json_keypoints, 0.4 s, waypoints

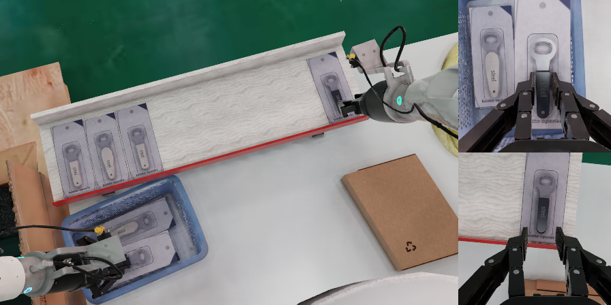R 552 -276 170, 38 6 -92, 10 -99 -2, 34. L 370 260 88, 3 -44 -90, -100 -8 1, 20. Camera 226 73 1201, 27 -7 -96, -27 -96 0
{"right": {"points": [505.6, -283.1, 280.6, 548.9, -249.5, 170.6, 554.3, -302.7, 169.4]}, "left": {"points": [366.5, 312.7, 195.5, 349.9, 258.5, 87.9, 389.5, 261.8, 87.5]}}

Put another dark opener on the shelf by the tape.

{"right": {"points": [505.7, -283.1, 280.6, 548.9, -249.5, 170.5, 554.4, -302.8, 169.4]}, "left": {"points": [385.0, 277.2, 254.5, 386.4, 222.1, 147.4, 405.8, 226.8, 147.1]}}
